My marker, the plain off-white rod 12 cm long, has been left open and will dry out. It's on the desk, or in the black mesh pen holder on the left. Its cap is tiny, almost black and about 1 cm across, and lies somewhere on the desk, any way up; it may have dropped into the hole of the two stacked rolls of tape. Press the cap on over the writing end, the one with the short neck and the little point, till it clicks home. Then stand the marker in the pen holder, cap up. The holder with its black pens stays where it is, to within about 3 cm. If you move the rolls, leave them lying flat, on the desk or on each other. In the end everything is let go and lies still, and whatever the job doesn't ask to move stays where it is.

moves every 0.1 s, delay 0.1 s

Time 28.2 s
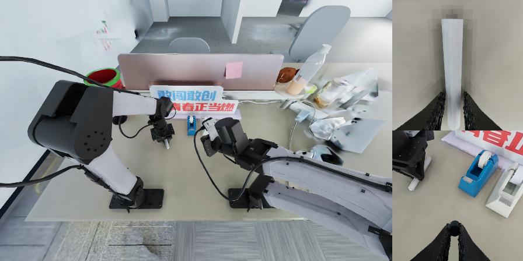C556 R504613319448564557578509561011 L458637329499600500593501537020

L500500500500500500493
hold
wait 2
L500499500500493500506
L500499500500486500500
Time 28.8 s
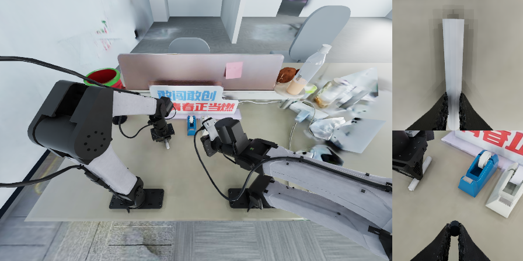C556 R504613319448564557578509561011 L458637329499600500593501537014

L500499500500475500500
L500499500500466500500
L500498500500460500500
L500498500500457500500
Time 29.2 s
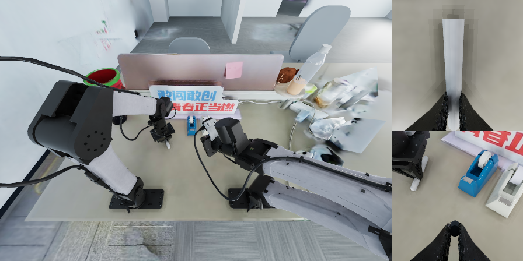C556 R504613319448564557578509561011 L458637329499600500583501555014

L500498500500459500500
L500498500500462500500
L499498500500469500500
L499498500500474500500
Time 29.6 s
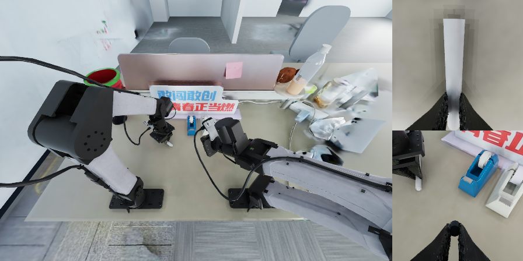C556 R504613319448564557578509561011 L458637329499600500559501581014

L500497500500483500500
L500497500500489500500
L500497500500493500527
L500497500500495500527
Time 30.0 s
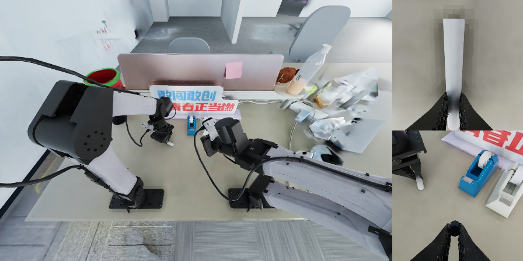C556 R504613319448564557578509561011 L458637329499600499546501589019

L500498500500496500515
L500498499500497500500
L500498500
L500498500
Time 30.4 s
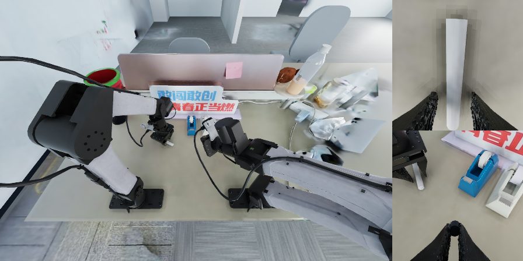C556 R504613319448564557578509561011 L458637329499600499544501590039

L500489500
L500480500
L501472499499512499500
L501466500499524499500
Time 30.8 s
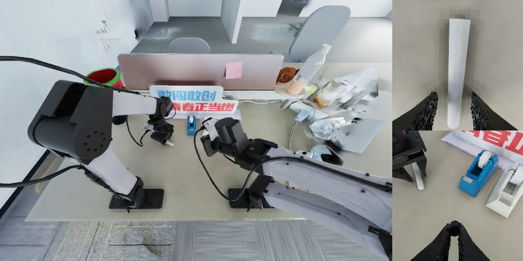C556 R504613319448564557578509561011 L458636329499600499543502590039

L502471498498541498500
L502479494497554498500
L503486492496563498500
L503488492496567497500
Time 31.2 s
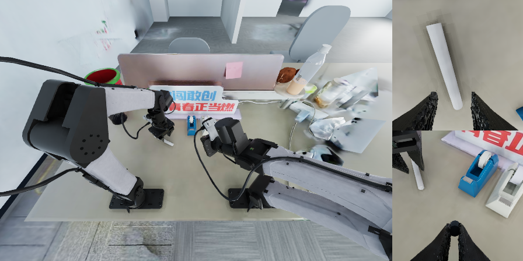C556 R504613319448564557578509561011 L458630330499600498571502571039

L504489495496569497500
L504491496495570498500
L505493496495571499500
L505497495494571500500
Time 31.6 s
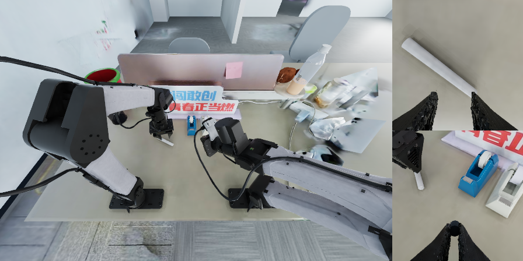C556 R504613319448564557578509561011 L458627329499600496599502516039

L503499494493571501500
L502500495494571503500
L500499497495571504500
L499499498496571505500
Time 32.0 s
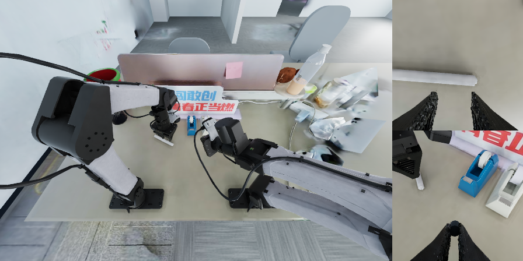C556 R504613319448564557578509561011 L461627328497600492588499453039

L498501499497571506500
L498503499497571507500
L497506499498571507500
L497509500499570507500
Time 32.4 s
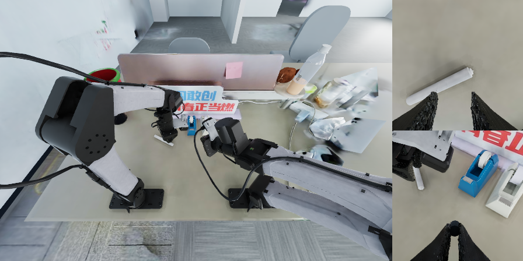C556 R504613319448564557578509561011 L462628327489599495541500409039

L497509502500564506500
L500505506503558504500
L501500508504548503500
L501498508505539502500
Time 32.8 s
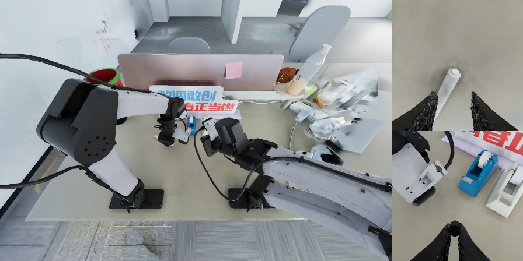C556 R504613319448564557578509561011 L461632325484599498485496401039

L501497509505526502500
L500497507504517502500
L500496506504511501500
L500496504503508501500
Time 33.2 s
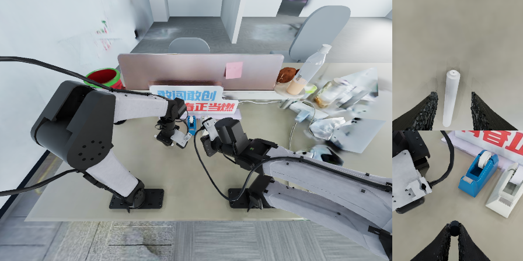C556 R504613319448564557578509561011 L461632326484599503463497407039

L500496503503506501500
L499496503503505501500
L499497503503504501500
L499498502502502501500
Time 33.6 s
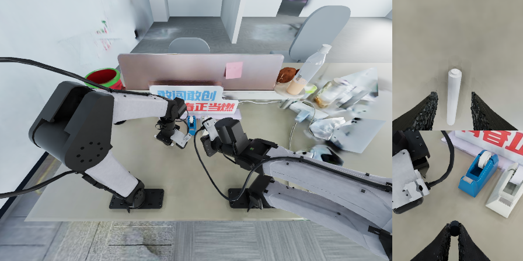C556 R504613319448564557578509561011 L461632327484598506459499409039

hold
hold
hold
hold
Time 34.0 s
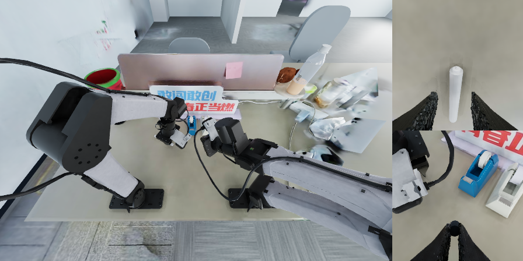C556 R504613319448564557578509561011 L461631327483598507458499409039

L501505499500502500500
L502508498500504500500
L502510498500505500500
L503508500500504500500
L502507502
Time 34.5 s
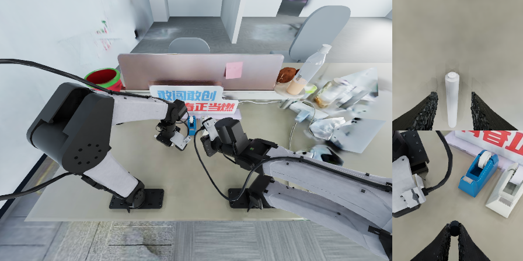C556 R504613319448564557578509561011 L461633326483598508455499411039

L502509502
L500511501
L500512500
L500510499
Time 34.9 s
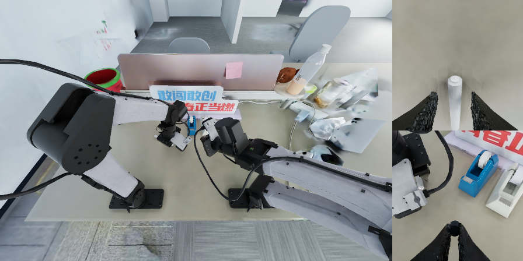C556 R504613319448564557578509561011 L462634327484598510453501412039

L500509499
L499509498
L499508498497500501500
L499508497497500501500
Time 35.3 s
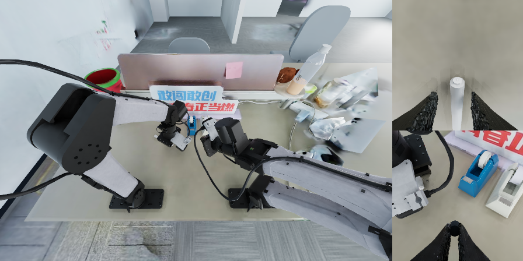C556 R504613319448564557578509561011 L462635327484598511453502412039

L499508497497500501500
L499507498
L499504498
hold
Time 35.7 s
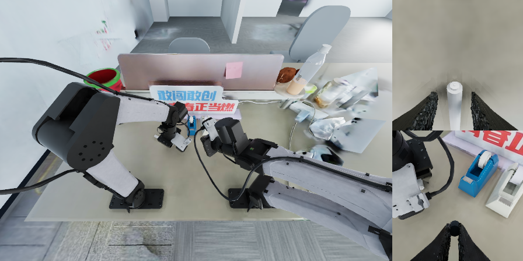C556 R504613319448564557578509561011 L462636327483598509453500412039

hold
hold
L500500500500500500460
L500500500500500500460
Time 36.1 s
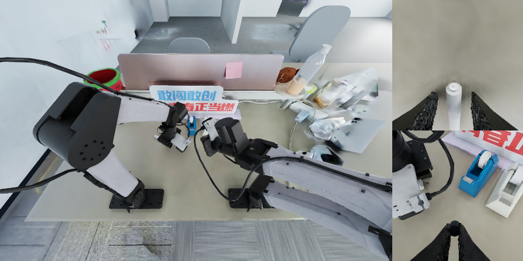C556 R504613319448564557578509561011 L462637327483598509453500412028

L500500500500500500484
L500500500500500500487
L500500500500500500488
L500500500500500500488
L500486500501497493490
L500471500503494487490
L501462500505491479490
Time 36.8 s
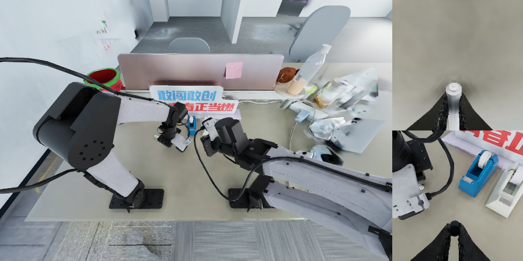C556 R504613319448564557578509561011 L462636327484598509454501411013

L501457497506488473490
R493499500500499504490 L499463491504488471490
R487499500500498508490 L498470487502489470490
R476495498500496515490 L498477488501492472490
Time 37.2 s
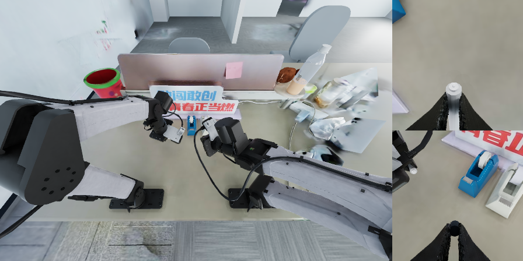C556 R503613319447563557578510561011 L459624329505598519469520407013

R467492495499495521490 L499480489502494474490
R461490491498493525490 L502483491502496478490
R457487490498493528490 L504484493503498481490
R456485493499493530490 L507486496502500486490
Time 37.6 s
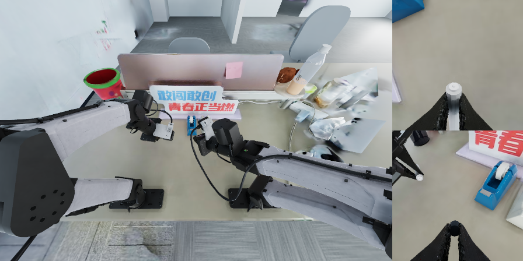C556 R494611319435553554573524565011 L455621327522595523484527405013

R456484495500493532490 L509489497502501489490
R458486503500493532490 L510490497502502492490
R459485508501493532490 L508491497501501494490
R465483509503495526490 L507491498502501494490
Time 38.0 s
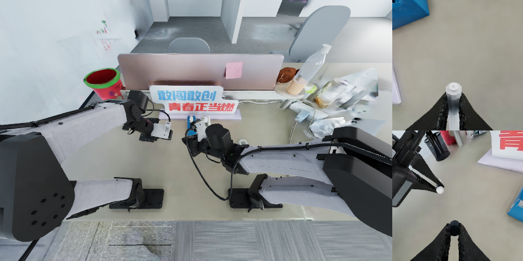C556 R481614319421539548561543566011 L455620326528593523485528405013

R471479507505497520490 L506491498502501495490
R474474507507498516490 L505492498501500496490
R474478506506498512490 L503495498
R482486504504499508490 L501498498
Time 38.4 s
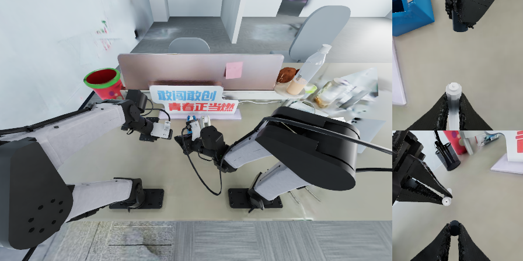C556 R473614321415527546553551568011 L457618326531592525486531406013

R491491502503500505490
R496493500502500503490
R497494501502500502490
R498496500 L500499502
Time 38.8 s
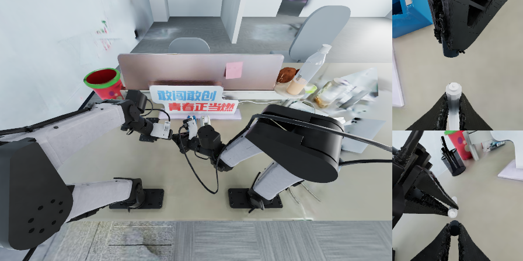C556 R470612322414523545550552570011 L457618325532592524486530406013

R498496500 L500499502
R498497500 L500499502
R499498500 L500499502
L500499502
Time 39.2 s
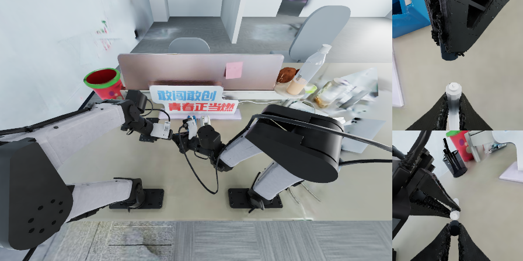C556 R469611321413521545549552570011 L457618325532592524486529406013

L500499502
L500499502
L500499502
L500499502
L500499502
L499499502
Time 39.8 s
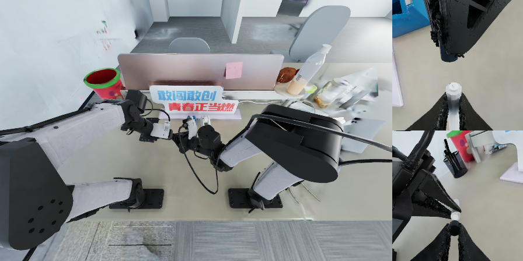C556 R469611321413521545549551570011 L457618325532592524486529405013

L499499502
L499499502
L500499502
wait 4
R496503501
R493504502
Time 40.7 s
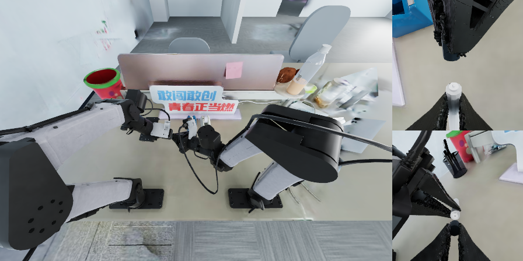C556 R469611322413521545549551570011 L457618326532591524486530406013

R490505502
R490502503501499502490
R491500503
R493499503
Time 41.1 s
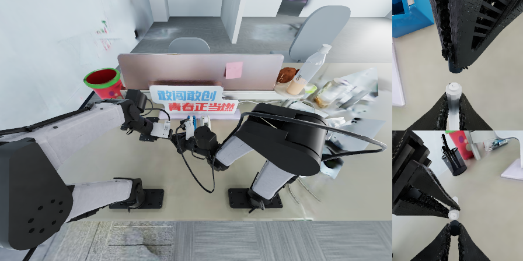C556 R466614322413523545549551570011 L457618326532591524486530406013

R493498502
R492499501
R494500500
R495502501
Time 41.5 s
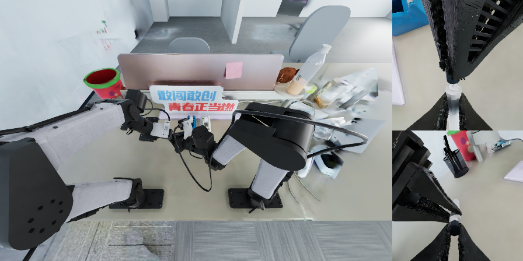C556 R464614323413520544548552571011 L456618326531592524486530406013

R495503502
R494503502
R496502502
R498501501
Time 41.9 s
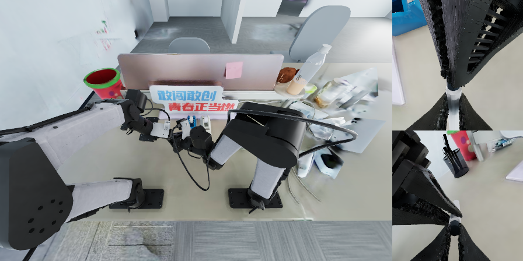C556 R462615324413520544548552571011 L456618326531592524487530405013

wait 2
R499507497498499497490 L510495496500503494490
R499507497498499497490 L510495496500503494490
R499507497498499498490 L510495497500503494490
R499507497498499498490 L509496497500503494490
R499507497498499497490 L509496497500503495490
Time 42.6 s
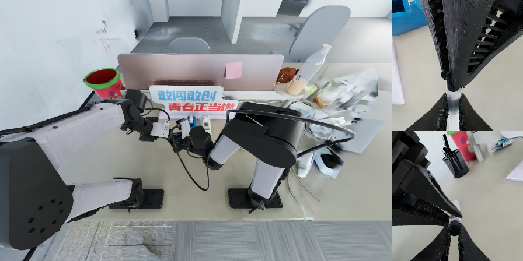C556 R462615324413520545548552571011 L456618326532592525487530405013

R499507497498499497490 L509496497500503495490
R499507497498499497490 L509496497500503495490
R499507497498499497490 L509496497500503495490
R499507497498499497490 L509496497500503495490
R499507497494501499490 L509496498500503495490
R498507497490503500490 L509497498500502495490
R499506497486505501490 L509497498500502495490
R499506497484506501490 L510497498500502495490
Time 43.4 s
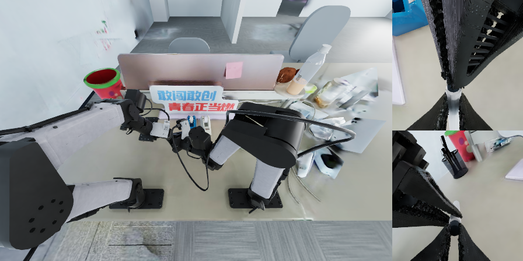C556 R462614324414520546549555567011 L456618326532591525487530406013

R499509495486503499490 L518493495500505491490
R498513493489500497490 L526489493499507486490
R498512493492498496490 L526489493499507486490
R498515491493497495490 L532486491499508483490
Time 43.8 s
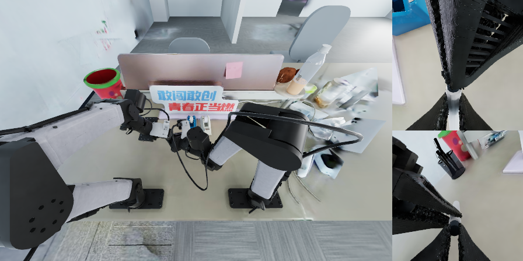C556 R462614324415522548550563560011 L456618326532591525487530406013

R497518489493496493490 L537484490499509481490
R497520489493496493490 L539482489499510479490
R497520489493495493490 L539482489499510479490
R497520488493495493490 L542480488499511478490
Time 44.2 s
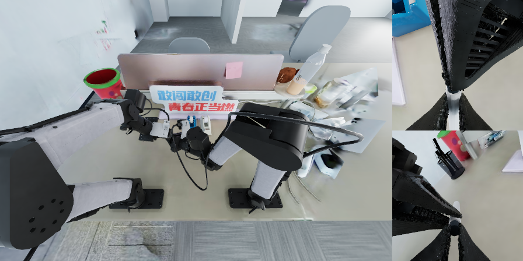C556 R461615324415522549550563559011 L456617326533591525487530406013

R497522487492494492490 L544479487498511476490
R496523486492494492490 L547477486498512475490
R496524485491494491490 L549475485498512473490
R496526484491493491490 L551474484498513472490
R496527484491493491490 L553473483498514471490
R496527484491493491490 L553473483498514472490
R496527484491493491490 L552473483498513472490
R496526484491493491490 L552473483498513472490
R496527484491493491490 L552473483498514472490
R495526484491493491490 L552473483498514472490
R495526484491493491490 L552473483498513472490
R496527484491493491490 L552473483498513472490
R496526484491493491490 L552473483498513472490
R497521487493494492490 L543478486498511477490
R498515491495496494490 L534483489499509482490
R500510494496498496490 L525488492499506487490
R501504497497499498490 L516492495499504492490
R502500500499501499490 L507497498500502496490
R503495503500502501490 L498502500500499501490
R504491504501503502516 L492504501500498504490
R505488506502503503516 L486506503500496507490
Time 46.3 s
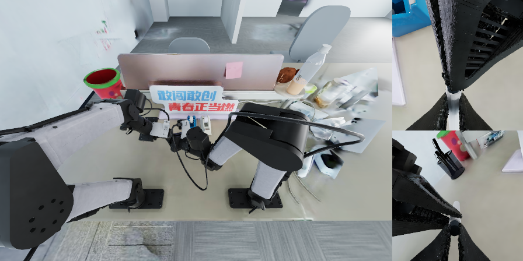C556 R462615324416522549551563559012 L456617326533591525487530406013

R510487504502503503513 L486506502500496507490
R509487503502503503500 L486506503500496508490
R509487502502503503500 L486506502500497508490
R509487502502502502500 L486506502500497508490
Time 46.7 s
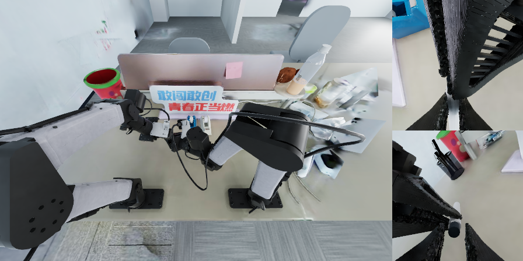C556 R462614324416522549551564558026 L457617326534591525487530406013

R509488502502502502500 L486506502500497508490
R509490502502502502500 L486506502500497508490
R508491501502502502500 L487506502500497508490
R507492501 L487506502500497508490
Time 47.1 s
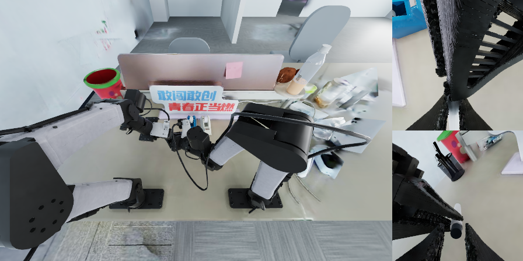C556 R462613324416521550551564558026 L457617326533591525487530406013

R505493501 L489506502500497507490
R503495502 L491505501500498505490
R501496502 L494504500499499503490
R500496501 L497503499
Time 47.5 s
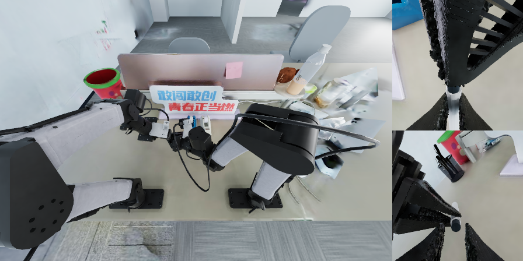C556 R463612324416521551551563558026 L454618326528593525487530406013

R500497501 L499502499
R500497500
R499497500
R499497500
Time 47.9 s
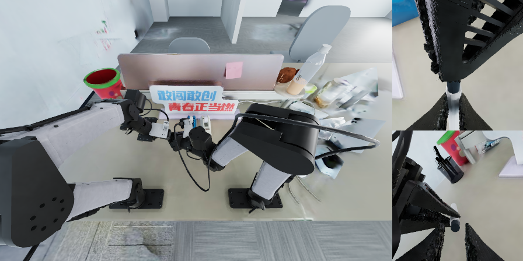C556 R464612324417520551551563558026 L453619326527593525487529405013

R499498500
R499498500
R499498500
R499498500
R499498500
R499498500
R499498500
R499498500
R499498499
R499498500
R512500492 L486497502501498499490
R525501484 L471493505501496497490
R543501479499499497500 L456482509503486490490
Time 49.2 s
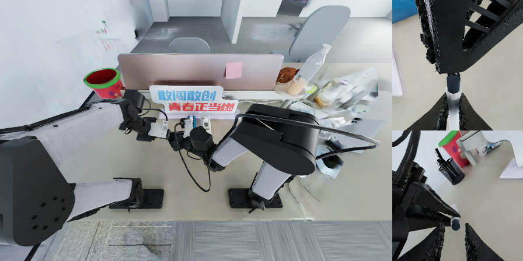C556 R465611323416518552550564559026 L450619327526593526489530405013

R553501479497500494500 L452471511505480483490
R559500481496499490500 L452461515508476479490
R562509480493498485500 L455458516508476476490
R542527483490497483500 L457458515508475474490
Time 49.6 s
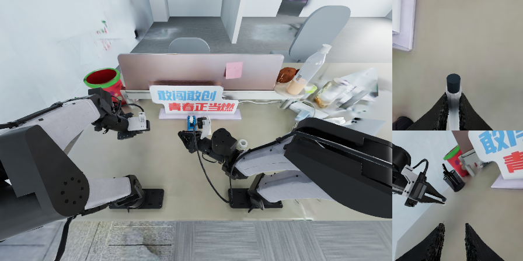C556 R483600320418510556549562561026 L430613330527588538520533408013

R520545484486495482500 L458458514508474473490
R503558485483494482500 L458457514509473473490
R502556488483495484500 L458457516509472472490
R502542489487497488500 L458456521509470471490
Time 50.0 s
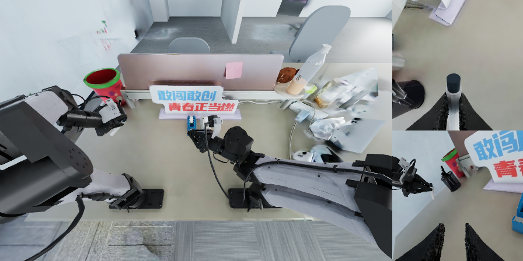C556 R490599318418515556552559561026 L411603334530579554554533422013

R502533491490498490500 L459456526509469471490
R502529492491498492500 L461457534509468471490
R502523495493499493500 L461457542510467471490
R501516496495499495500 L462459545511469475490
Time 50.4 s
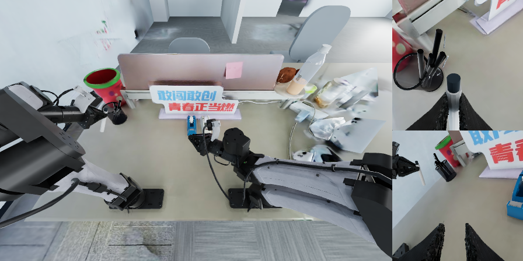C556 R491606317419524553555559558026 L396595340528568567582519446013

R501507498498500498500 L463460545511471478490
R500502499 L469463538511477483490
L475466533510482487490
R499498500 L484472524509489492490
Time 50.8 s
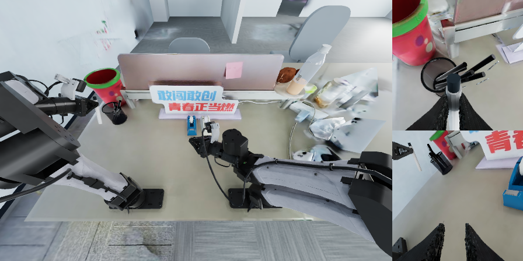C556 R491609316419529551557560556026 L386589350520561577596503473013

R500497501 L490476518508494496490
R500497502 L494479513507497498490
R500497502 L496480511507499500490
R500496502 L497481511507500501490
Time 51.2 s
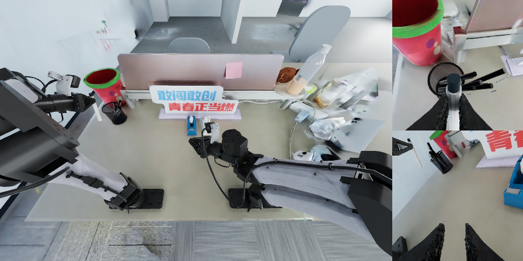C556 R491610315419529551557560556026 L383587352517558579598496482013

R500496501 L497481511507501502490
R500496501 L498483509506501502490
R500496501 L500489507504502501490
R500496501 L502496504
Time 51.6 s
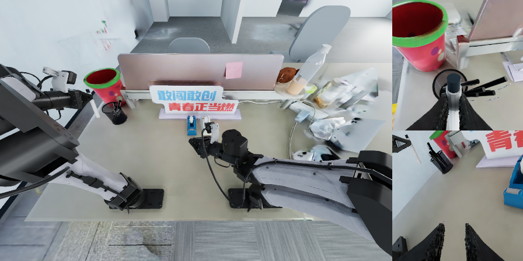C556 R491609315419529551557560557026 L382583354516555582598499482013

R500497501 L502499502
R500498501
R500498501
hold
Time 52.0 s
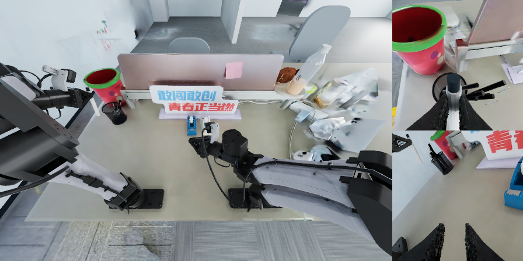C556 R491609315419528551557560557026 L382582355517553583598499481013

hold
L501502499
L501502499
L501502499
L501502499
L501502499
L500502499
L500502499
L500502499
L500502499
L501502499
hold
L500498513507501497490
L499494527514503493490
L497490540520504490490
L497488546524505488490
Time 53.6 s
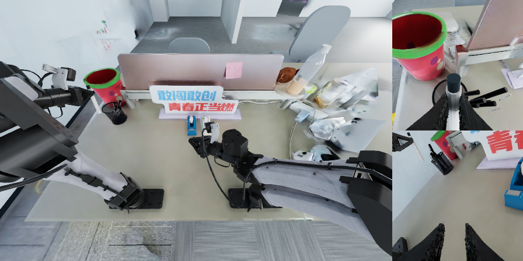C556 R491609315419528551557560557026 L382582360520548586598497479013

L497491547521504491490
L497492548517503494490
L498491537513501497490
L497499524510500499490
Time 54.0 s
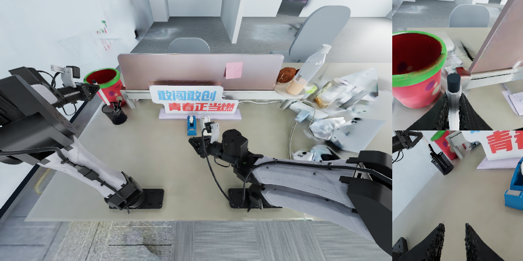C556 R491609315419528551557560557026 L382584374528532591596490474013

L496504513508499501490
L496503506507499502490
L498506503504499501490
L499503502
